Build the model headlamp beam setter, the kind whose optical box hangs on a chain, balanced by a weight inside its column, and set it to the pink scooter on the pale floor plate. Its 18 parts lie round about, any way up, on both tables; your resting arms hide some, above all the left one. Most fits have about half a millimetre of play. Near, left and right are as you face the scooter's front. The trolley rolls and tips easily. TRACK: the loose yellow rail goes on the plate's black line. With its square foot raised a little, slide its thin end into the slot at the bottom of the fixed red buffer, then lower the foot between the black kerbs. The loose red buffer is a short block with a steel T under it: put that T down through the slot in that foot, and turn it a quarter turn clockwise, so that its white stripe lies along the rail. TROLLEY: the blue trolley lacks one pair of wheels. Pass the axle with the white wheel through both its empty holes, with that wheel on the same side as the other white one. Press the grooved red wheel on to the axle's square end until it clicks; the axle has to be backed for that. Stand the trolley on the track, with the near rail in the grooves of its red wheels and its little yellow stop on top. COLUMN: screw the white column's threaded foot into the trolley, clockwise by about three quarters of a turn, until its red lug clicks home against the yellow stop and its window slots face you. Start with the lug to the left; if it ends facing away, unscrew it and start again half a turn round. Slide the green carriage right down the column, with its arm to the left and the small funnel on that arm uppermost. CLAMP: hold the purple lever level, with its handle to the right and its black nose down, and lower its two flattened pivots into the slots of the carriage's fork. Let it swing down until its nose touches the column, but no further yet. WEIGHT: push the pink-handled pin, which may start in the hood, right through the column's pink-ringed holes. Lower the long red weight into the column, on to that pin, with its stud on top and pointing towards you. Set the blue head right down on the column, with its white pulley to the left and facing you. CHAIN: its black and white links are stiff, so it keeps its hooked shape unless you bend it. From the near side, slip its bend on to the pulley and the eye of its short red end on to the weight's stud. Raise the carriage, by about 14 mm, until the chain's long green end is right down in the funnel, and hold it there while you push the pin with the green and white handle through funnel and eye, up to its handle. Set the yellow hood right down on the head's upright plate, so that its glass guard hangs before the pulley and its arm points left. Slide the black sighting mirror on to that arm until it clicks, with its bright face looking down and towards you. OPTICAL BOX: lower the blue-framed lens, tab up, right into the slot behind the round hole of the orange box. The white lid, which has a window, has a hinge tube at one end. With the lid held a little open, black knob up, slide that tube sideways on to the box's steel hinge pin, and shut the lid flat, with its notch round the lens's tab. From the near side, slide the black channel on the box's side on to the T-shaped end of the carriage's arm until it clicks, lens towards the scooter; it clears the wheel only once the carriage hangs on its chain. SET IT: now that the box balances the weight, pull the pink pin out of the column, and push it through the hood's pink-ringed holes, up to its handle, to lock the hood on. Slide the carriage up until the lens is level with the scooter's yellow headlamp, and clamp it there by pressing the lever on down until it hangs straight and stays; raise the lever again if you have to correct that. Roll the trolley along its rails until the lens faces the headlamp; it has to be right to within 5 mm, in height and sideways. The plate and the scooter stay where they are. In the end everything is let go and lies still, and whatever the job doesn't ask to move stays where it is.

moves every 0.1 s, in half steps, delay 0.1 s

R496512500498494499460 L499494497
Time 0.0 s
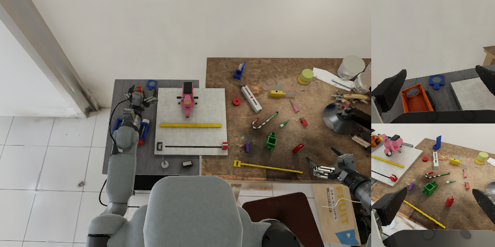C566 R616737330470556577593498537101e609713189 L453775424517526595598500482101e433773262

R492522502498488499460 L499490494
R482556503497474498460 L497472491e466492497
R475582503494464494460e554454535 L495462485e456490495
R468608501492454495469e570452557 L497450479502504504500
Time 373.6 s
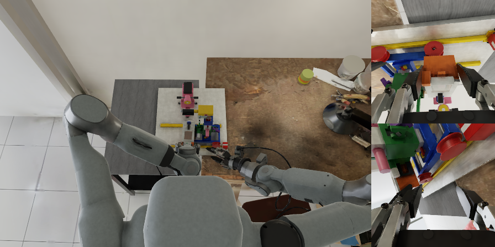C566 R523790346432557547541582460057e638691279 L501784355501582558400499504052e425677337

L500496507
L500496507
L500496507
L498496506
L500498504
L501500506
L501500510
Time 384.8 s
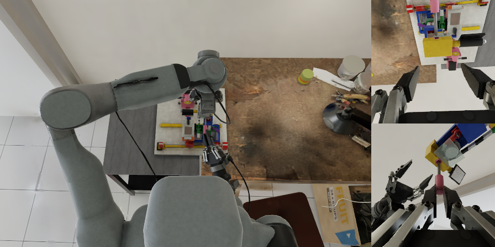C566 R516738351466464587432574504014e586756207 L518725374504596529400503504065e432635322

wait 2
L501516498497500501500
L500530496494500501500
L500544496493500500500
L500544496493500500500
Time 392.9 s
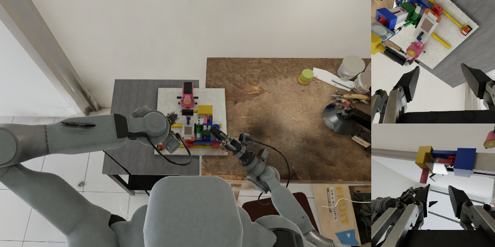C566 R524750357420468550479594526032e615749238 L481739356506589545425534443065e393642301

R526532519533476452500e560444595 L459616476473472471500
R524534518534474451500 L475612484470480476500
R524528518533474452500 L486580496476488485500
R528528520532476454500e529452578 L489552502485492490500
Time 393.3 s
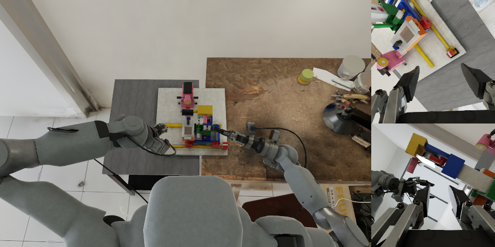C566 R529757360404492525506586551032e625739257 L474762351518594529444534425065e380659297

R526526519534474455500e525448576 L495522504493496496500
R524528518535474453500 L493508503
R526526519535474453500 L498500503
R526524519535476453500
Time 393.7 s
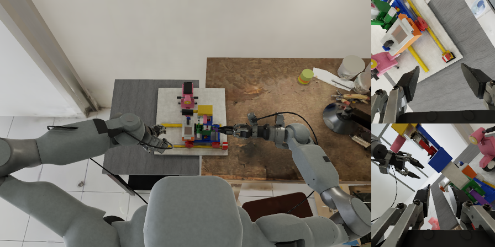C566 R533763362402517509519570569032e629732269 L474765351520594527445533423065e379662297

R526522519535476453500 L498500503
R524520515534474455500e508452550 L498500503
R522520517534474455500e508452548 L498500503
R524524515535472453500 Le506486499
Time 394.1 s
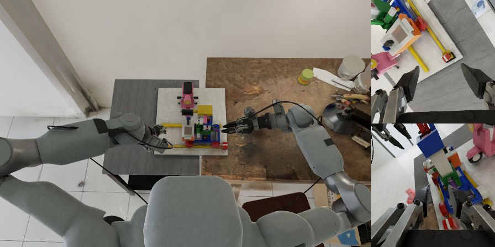C566 R538770365414552499523539589032e630724280 L474765352519594527446533423065e380661298

R520520513534472455500 Le506484499
R517518514534474455500
R514518511531474458500
R512516508528476463500
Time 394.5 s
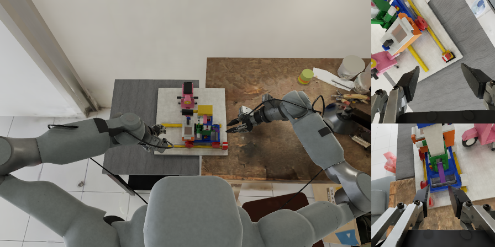C566 R543776368436577501514510599032e630717286 L474765352519594527446533423065e380660298

R507510504518484476500e504470517
R502504501511490486500e504472512
R506504502505496492500
R503500502 Le503490499
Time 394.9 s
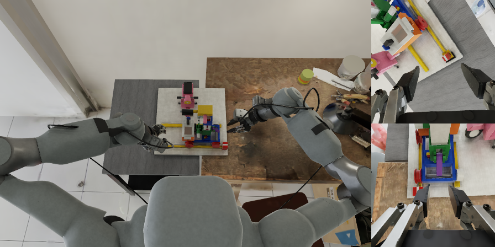C566 R544777369445584503506500600032e630714289 L474765352519594527446533423065e380660298

R503500502 Le503490499
hold
hold
hold
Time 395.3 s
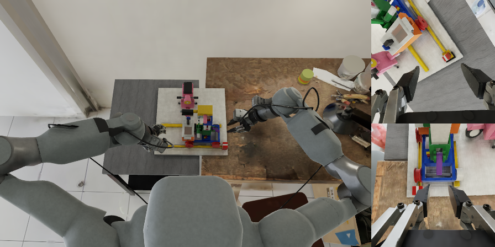C566 R544777369446584503506500600032e630713289 L474765352519594527446533423065e381659298

R492508502
R479514503501498503500
R466522502
R466526502498496503500
R471522501
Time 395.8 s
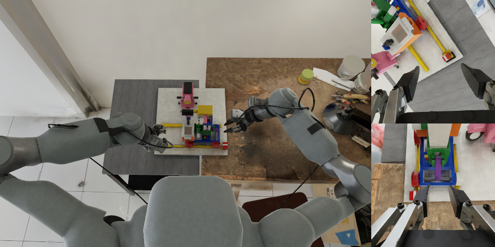C566 R539780370445583503504499600032e629715291 L474765352519594527446533423065e381659298

R483516501e496498509
R488514500e500494504
R490514501
R492512502
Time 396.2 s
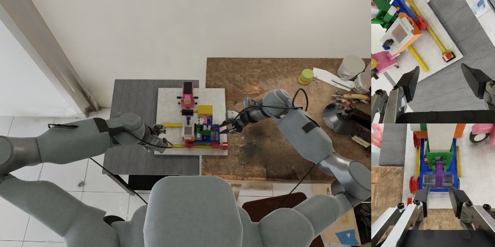C566 R536783370445583502504500600032e627716293 L474765352519594527446533423065e381659298

R490510501501498503500
R494510498
R494510498
R491510499
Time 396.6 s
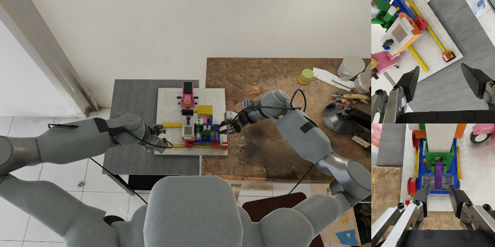C566 R535785370444583502503500600032e627717294 L474765352519594527446533423065e381659298

R491510499
R494510498
R498506499e501492503
R498504499e503492502
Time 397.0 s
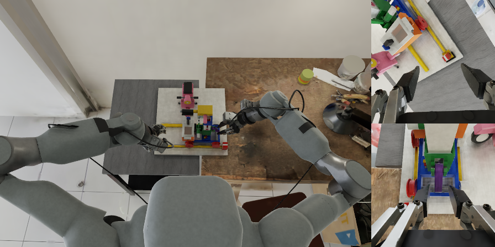C566 R533786370443582502503500600032e626717294 L474765352519594527446533423065e381659298

hold
hold
R501500503500502500467
R499502502500502500467
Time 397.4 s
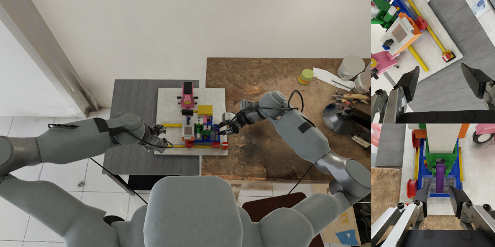C566 R533786370444583502503500600028e626716295 L474765352519594527446533423065e381659298

R500502500500502500478
R500502500500500500490
R500502500500500500490
R500502500500500500490
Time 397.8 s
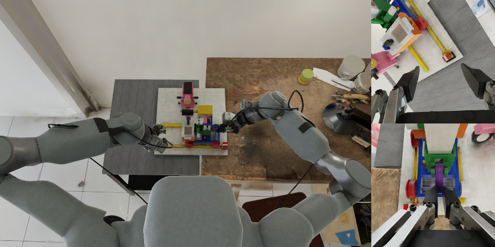C566 R533787370444583502504500600011e627716294 L474765352519594527446533423065e381659298

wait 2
R498494499
R498488499
R496474500
R496464500
R493456503
R491452503
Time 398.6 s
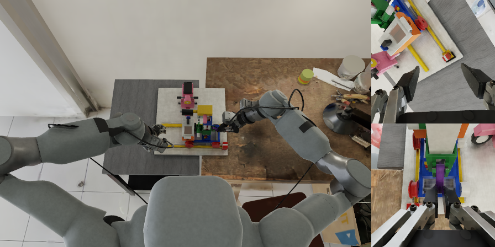C566 R533784370445583502504500600011e627715295 L474765352519594527446533423065e381659298

R491452503
R491452503
R491458503
R492466502
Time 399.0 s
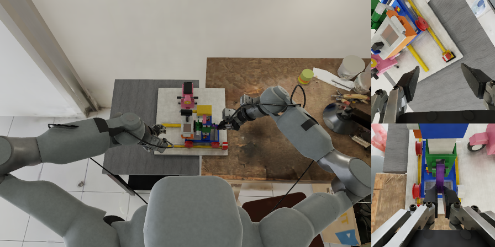C566 R533777370445583502504500600011e627713295 L474765352519594527446533423065e381659298

R494476501e505482503
R496484502e503484502
R496490502
R497492501
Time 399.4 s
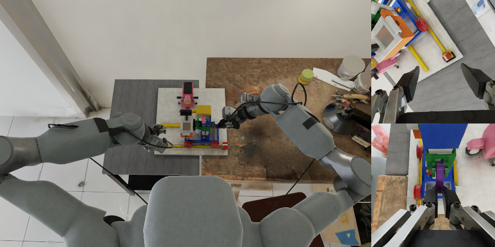C566 R532774370444583502504500600011e628711296 L474765352519594527446533423065e381659298

R497494501
R497494501
R497492501
R497492501
R497494501
R497494501
R497492501
R497492501
R497494501
R497494501
R497494501
R497494501
R497492501
R497494501
R497494501
R497494501
R497496501
R497496501
hold
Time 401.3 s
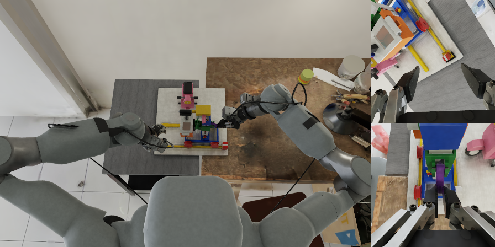C566 R532774370444583502504500600011e628711296 L474765352519594527446533423065e381659298

hold
hold
R500500500
R502504501
R500508500502500508490
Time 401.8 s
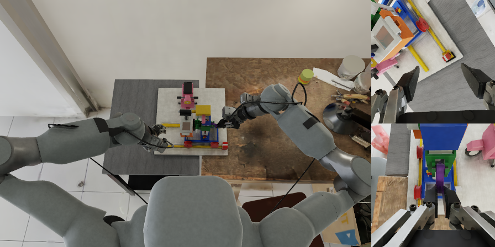C566 R532774370444583502504500600011e628711295 L474765352519594527446533423065e381659298

R500510500499500516490
R502510501499502521490
R502510501499502523490
R500510500499502523490
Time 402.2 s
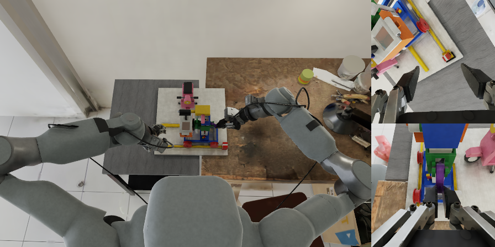C566 R531774370434575503503499600011e629713293 L474765352519594527446533423065e381659298

R500510500499502523490
R500510500499502523490
R500510500498502525490
R500510500498500525490
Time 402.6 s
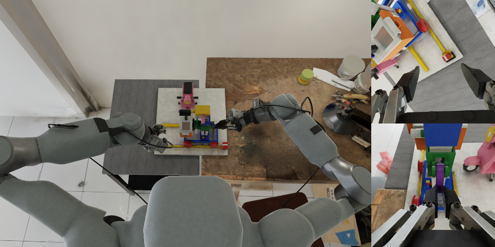C566 R529775370420560503504499600011e629717289 L474765352519594527446533423065e381659298

R500510500499500523490
R497508501499502523490
R497508501498502525490
R497508501498500525490
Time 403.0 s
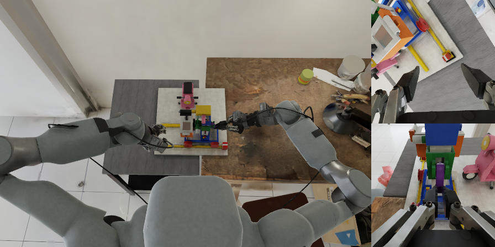C566 R529775370412547503503500600011e628721287 L474765352519594527446533423065e381659298

R497508501500500526490
R497508501501502524490
R497508501499502523490
R497508501498500525490
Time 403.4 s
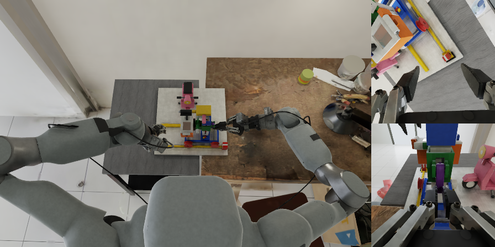C566 R527775370405530504503499600011e625727287 L474765352519594527446533423065e381659298

R496508502498500525490
R497508501499502521490
R499508502497502515490
R500508500498500506490
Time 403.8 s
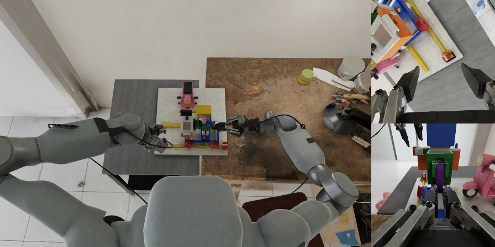C566 R526775370401514503503500600011e621732288 L474765352519594527446533423065e381659298

R502508501
R503508499
R503508499
R503508499
R503508499
R501506498
R500506500
R500506500
R501506498
R501506498
R501506498
R501506498
R501506498
R500506500
R500504500
R500504500500500504490
R498504499499500509490
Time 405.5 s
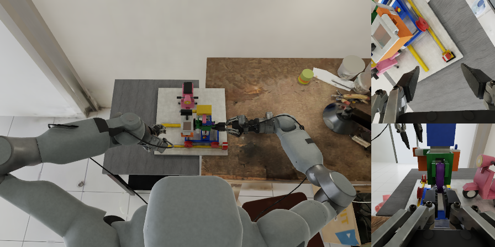C566 R526775370401512503503500600011e620734288 L474765352519594527446533423065e381659298

R498504499500502512490
R498502499500502512490
R498504499498500506490
hold
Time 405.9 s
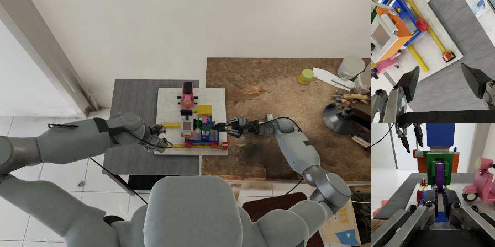C566 R526775370400505504504500600011e618737289 L474765352519594527446533423065e381659298

hold
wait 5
R498502499500500500514
R500502500500500500509
R500502500500500500507
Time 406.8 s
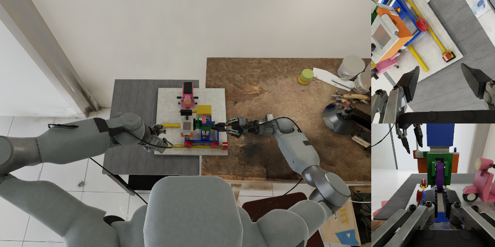C566 R526776370400505504504500600015e618737289 L474765352519594527446533423065e381659298

hold
R500498496
R505498496
R519498496
R533496497e511484502
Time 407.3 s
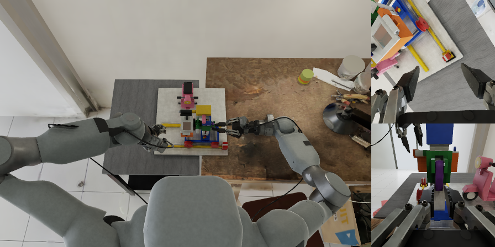C566 R527776370400505503503500600019e618736289 L474765352519594527446533423065e381659298

R540496500e512482503
R538498500
R531498501
R519498500
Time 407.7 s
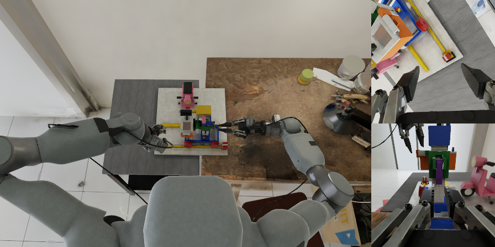C566 R534776370400505504504500600019e620735289 L474765352519594527446533423065e381659298

R516496501
R516494501
R518494502
R515494503
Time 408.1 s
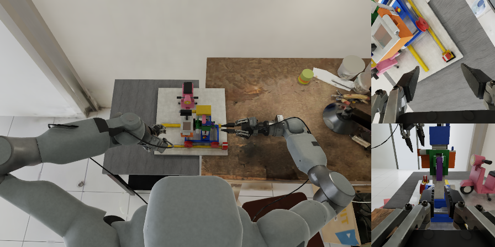C566 R537776369400505504504500600019e620734289 L474765352519594527446533423065e381659298

R513494501
R511494502e506486506
R511494502e507484507
R510498499
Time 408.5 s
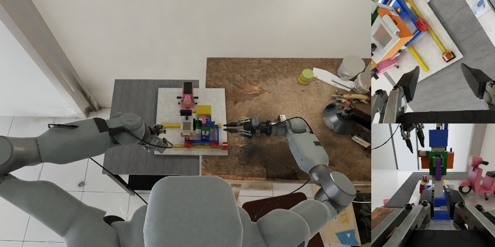C566 R539776370400504504504500600019e621733289 L474765352519594527446533423065e381659298

R508498498
R506496499
R503496499
hold
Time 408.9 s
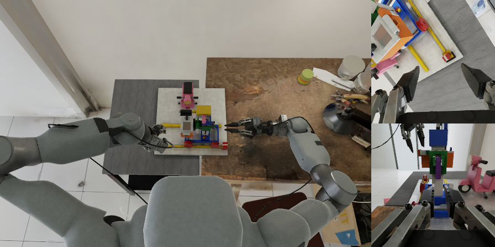C566 R540776370400505504504500600019e621732289 L474765352519594527446533423065e381659298

hold
hold
hold
hold
hold
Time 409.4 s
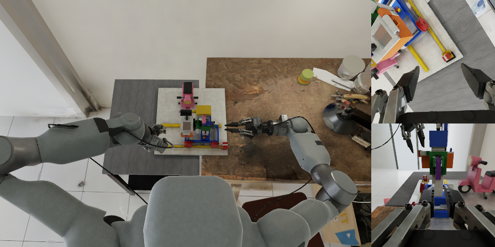C566 R540775370400505504504500600019e621732289 L474765352519594527446533423065e381659298

hold
hold
hold
hold
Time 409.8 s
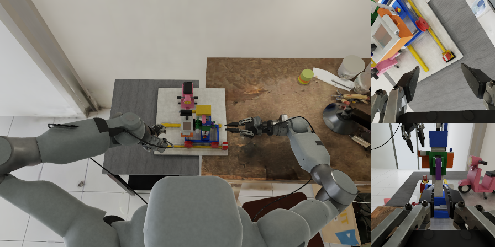C566 R540775370400505504504500600019e621732289 L474765352519594527446533423065e381659298

hold
hold
hold
hold
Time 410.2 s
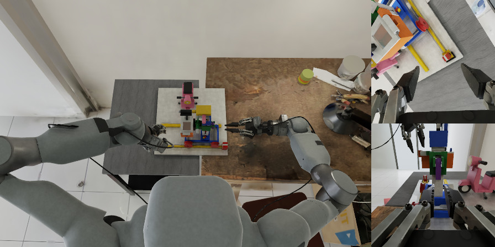C566 R540775370400505504504500600019e621732289 L474765352519594527446533423065e381659298

done
